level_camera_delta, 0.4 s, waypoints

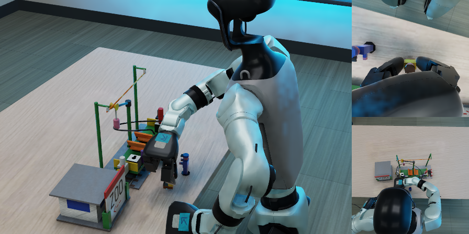R -8 824 1113, 18 98 -5, -16 -2 -99, 20, tips -10 69 125, -10 95 123, -47 42 56. L 51 802 938, 40 57 72, -88 1 48, 0, tips 8 77 122, 7 83 124, 46 40 54. Camera 861, 0 50 87, 100 0 0

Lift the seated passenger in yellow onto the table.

R501514501501499500480i500500500 L500500500500500500500t500501500i500500500m500500500
